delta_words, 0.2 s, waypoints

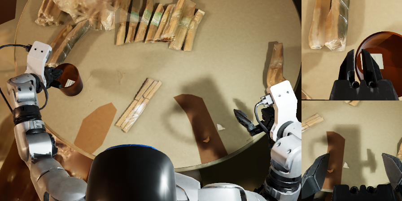R 261 662 240, -34 62 71, 92 4 40, 84. L -286 780 396, 27 72 64, 94 -7 -33, 11. Camera 850, 1 93 36, 100 -1 0

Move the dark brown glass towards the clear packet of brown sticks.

R right 0 tipaway 0 L right 1 up 12 tipaway 0 close 11
